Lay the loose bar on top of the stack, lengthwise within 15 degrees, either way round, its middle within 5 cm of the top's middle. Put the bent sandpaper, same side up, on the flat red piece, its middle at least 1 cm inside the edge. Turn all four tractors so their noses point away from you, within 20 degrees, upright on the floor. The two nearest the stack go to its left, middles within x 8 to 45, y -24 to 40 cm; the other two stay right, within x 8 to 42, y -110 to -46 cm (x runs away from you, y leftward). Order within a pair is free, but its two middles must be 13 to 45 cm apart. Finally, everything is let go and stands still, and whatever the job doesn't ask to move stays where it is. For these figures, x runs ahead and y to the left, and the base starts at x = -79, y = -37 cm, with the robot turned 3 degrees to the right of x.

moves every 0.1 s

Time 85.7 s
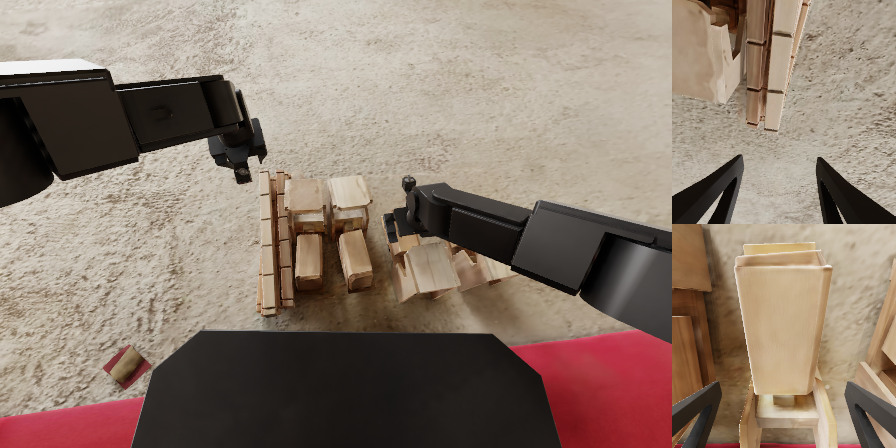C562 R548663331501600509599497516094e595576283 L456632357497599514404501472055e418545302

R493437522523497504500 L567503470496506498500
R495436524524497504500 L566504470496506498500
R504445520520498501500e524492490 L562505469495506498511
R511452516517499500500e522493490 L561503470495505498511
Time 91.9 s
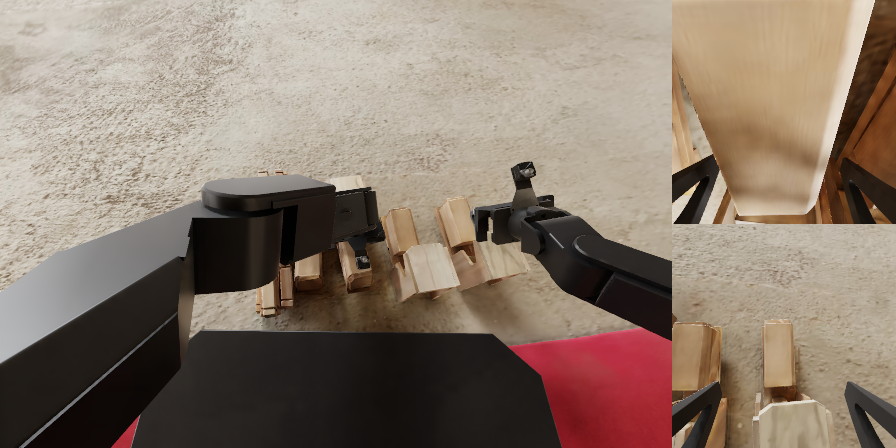C562 R585633330501571570598486513094e632565250 L513676330500600500402500482085e474574295

L500501500500500500460
L500501500500500500460
L501501500500500500460
L500501500500500500460
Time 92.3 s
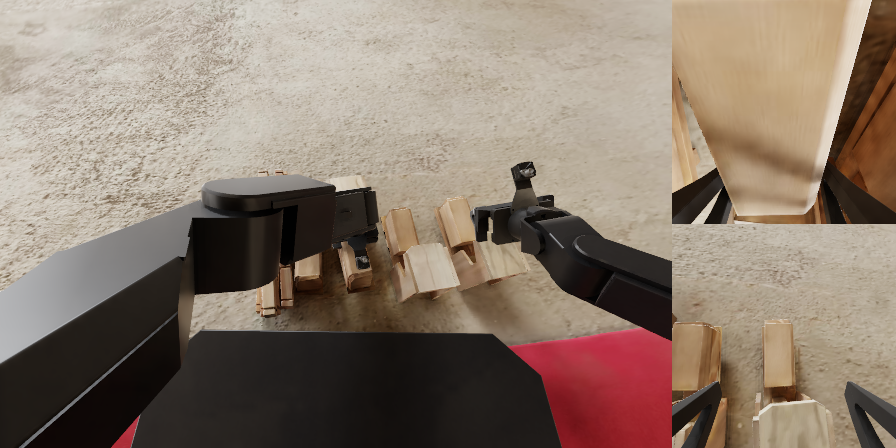C562 R585633330501571570598486513094e632565250 L513676330500600500402500482059e475574295

L500501500500500500460
L501501500
L503500500
L505497501
L508493502
L512483503
L515474502
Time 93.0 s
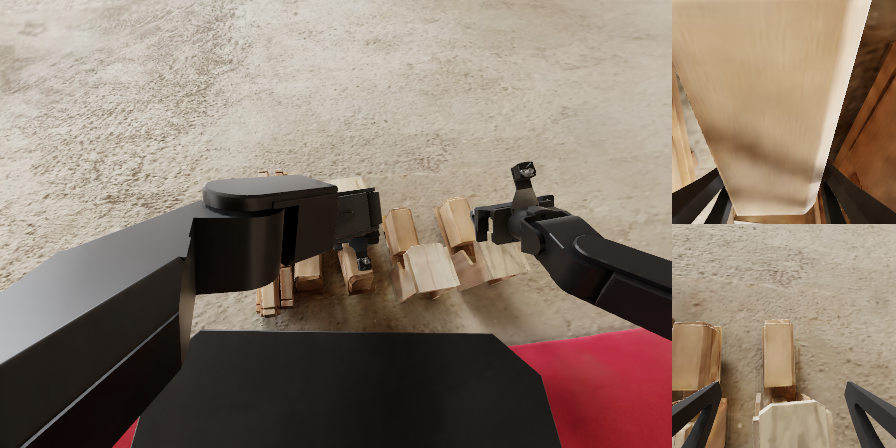C562 R585633330501571570598486513094e632565250 L514675328497600498402497481059e474573296

L516458507501501497490
L514445515503502497490
L510435519504502496490
L511431515504502496490
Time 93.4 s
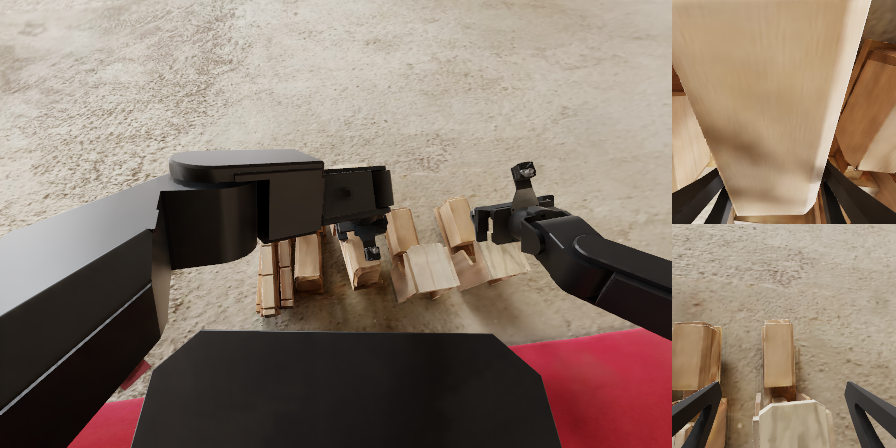C562 R585633330501571570598486513094e632565250 L515658328496600497402496480059e466567301

L513430510503503496490
L514430508503503496490
L511431509503502496490
L507432509503501496490
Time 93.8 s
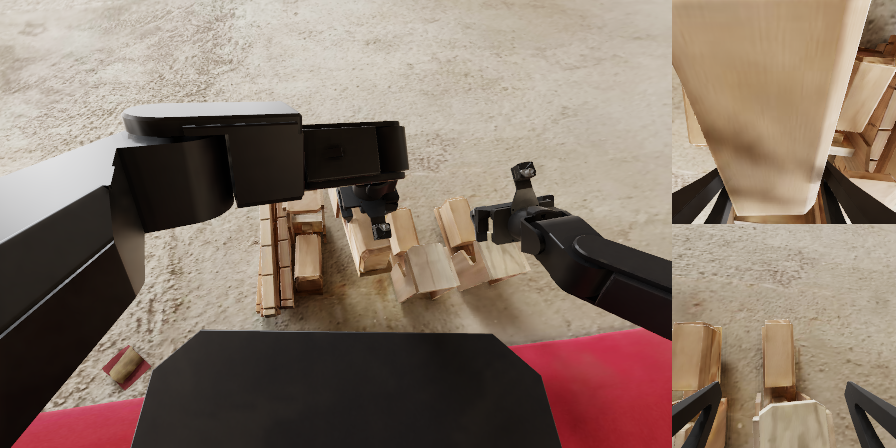C562 R585633330501571570598486513094e632565250 L516636328497600497402496480059e459557307

L496442510504495497490
L489451509504490497490
L477465506502483496490
L469475504502477496490
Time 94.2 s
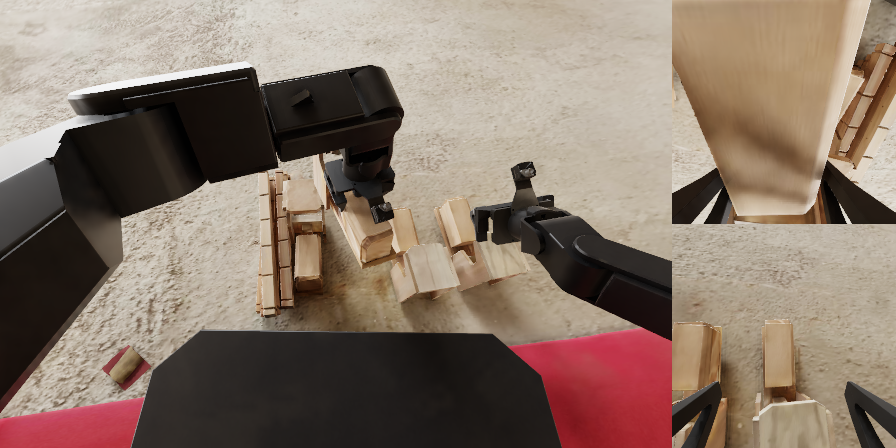C562 R585633330501571570598486513094e632565250 L511623325500600495407498465059e448552308

L451479515504468500490e446494494
L435481524505459501490e435483492
L426487523504455502490e429475489
L419492518503458506490e432476484
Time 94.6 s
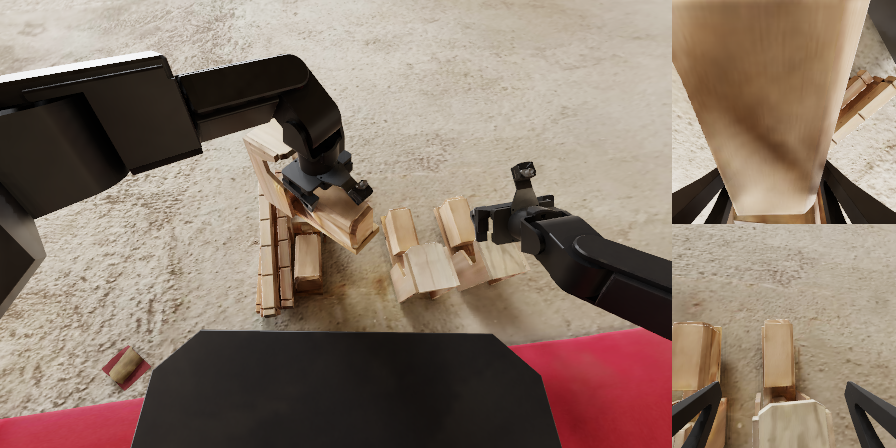C561 R583630333501571570598486512094e630562253 L489618332501600497439498421059e426545309

L428491512503465505490
L449488503502469500490
L456489499503470498490
L453492497502468498490
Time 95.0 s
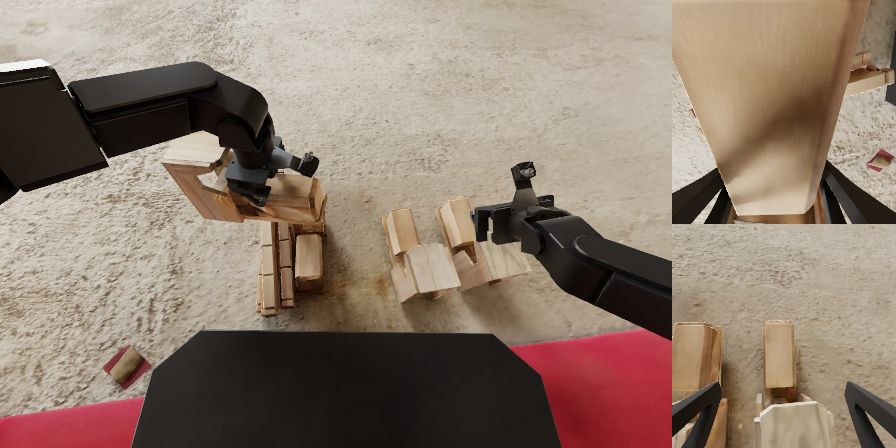C562 R585633330501571570598486513094e632565250 L466620331499600499488499401059e407545295

L447492498501467499490
L447490502502467499490
L450494503502467498490
L451500502502467498490e472492472
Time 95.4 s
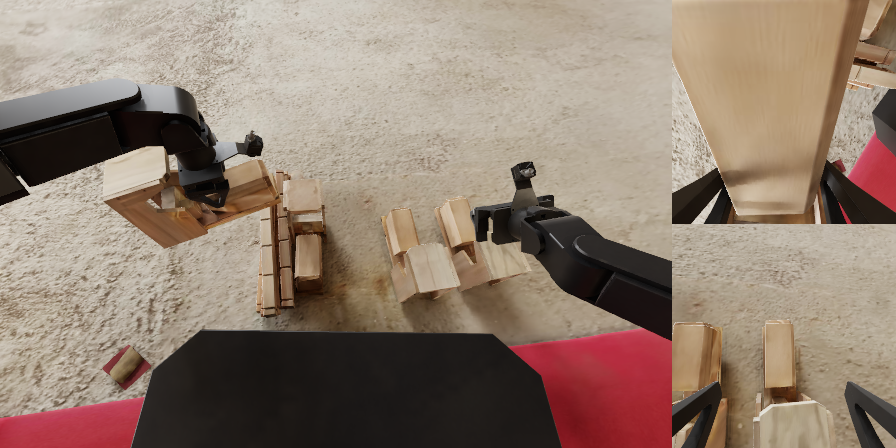C562 R585633330501571570598486513094e632565250 L444622331499600498539499408059e392545282

L454513500501466499490e479498476
L456521500501466501490
L468534501501466499490
L474543502501466499490
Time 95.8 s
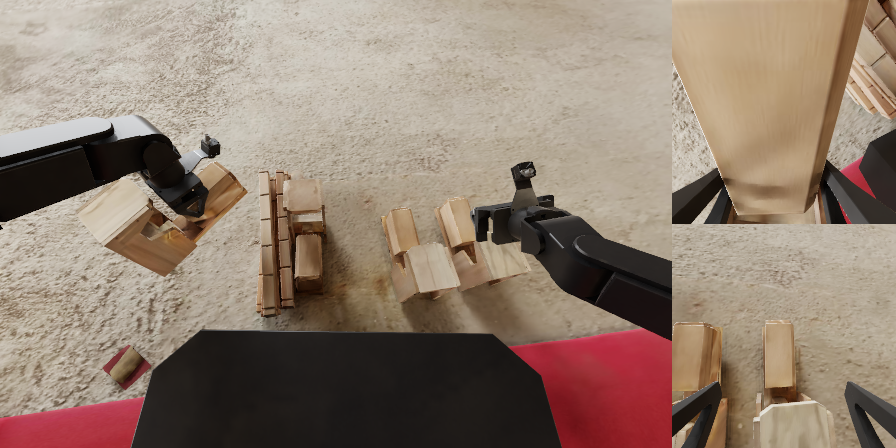C562 R585633330501571570598486513094e632565250 L427635330499600499580501440059e388549275

L486548503500465499490
L497548506501465499490
L510548508502468498490
L512547507501469497490
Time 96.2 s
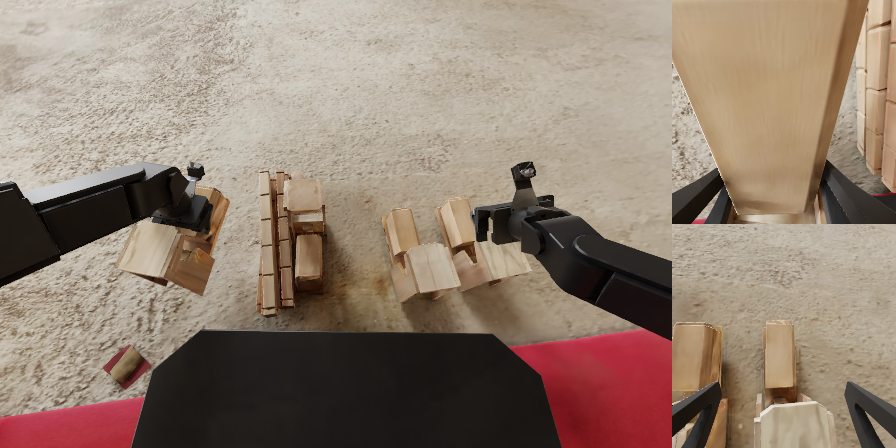C562 R585633330501571570598486513094e632565250 L423657329498600499599502487059e394563274

L507541507501473498490e527538500
L500535508501477499490e525532499
L499524509501483499490
L501516509501488499490
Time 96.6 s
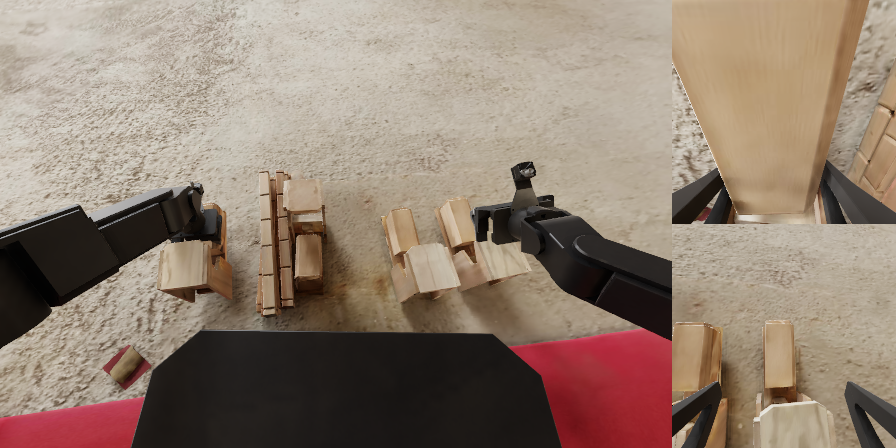C562 R585633330501571570598486513094e632565250 L423672328498600498599502515059e403574274

L502505510502494499490
L504500509502498498490
L505497508
L505496508
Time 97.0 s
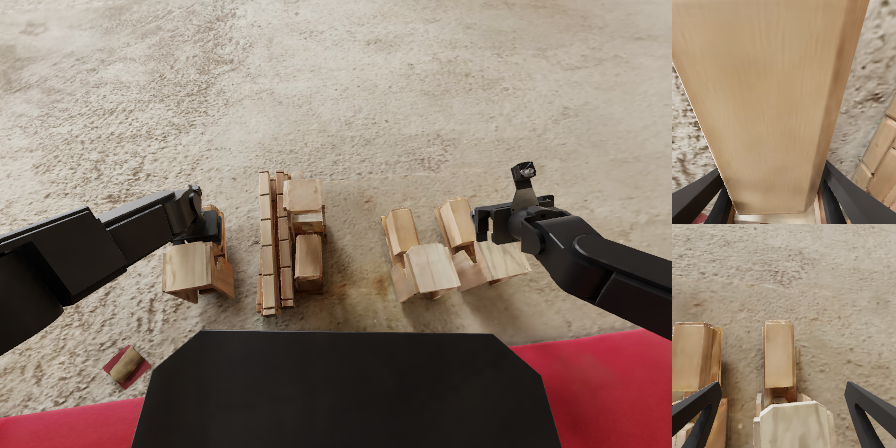C562 R585633330501571570598486513094e632565250 L422674328497600498598503519059e405576274

L506495508
L506494509
L507494509
L506494509
L506495508
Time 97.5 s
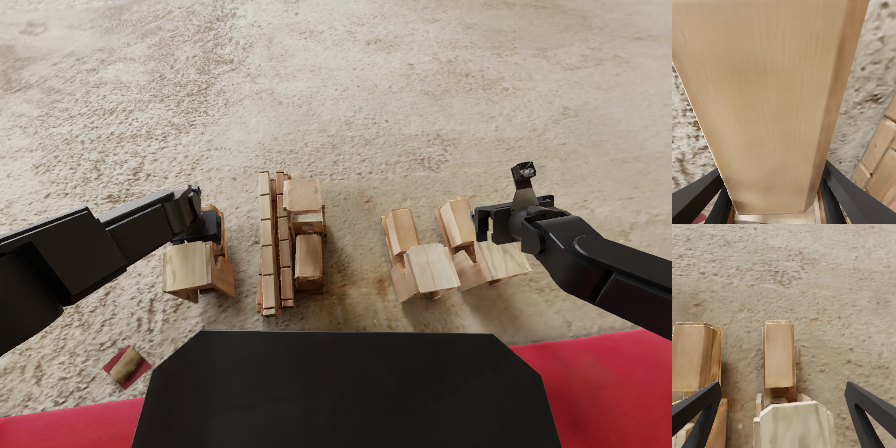C562 R585633330501571570598486513094e632565250 L422674329498600498598502520059e405576274

L506496507
L505496507
L504496507
L502497506
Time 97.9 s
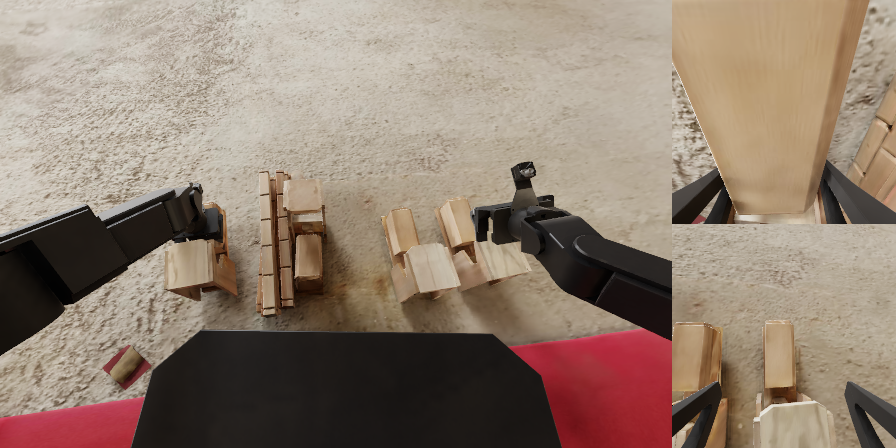C562 R585633330501571570598486513094e632565250 L424673330499600500598501519059e405576274

L500499503
hold
L500502499
hold
L500504499
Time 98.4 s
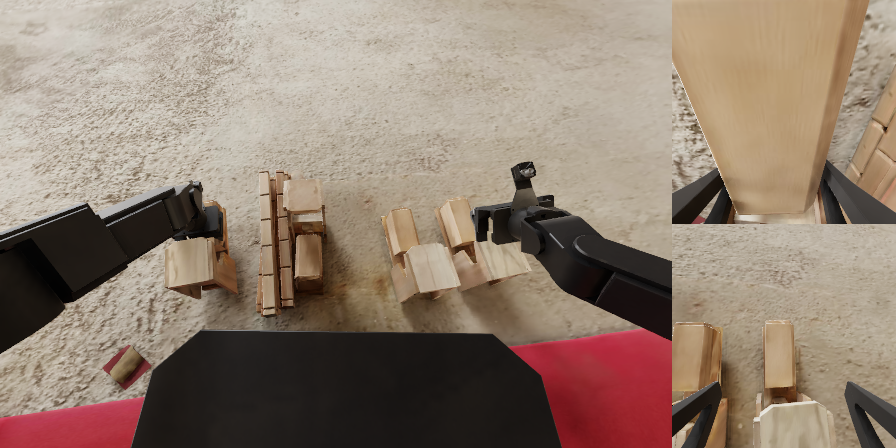C562 R585633330501571570598486513094e632565250 L424673331499600500598501519059e405575275

L500506499
L499507498
L496508498
L494508497
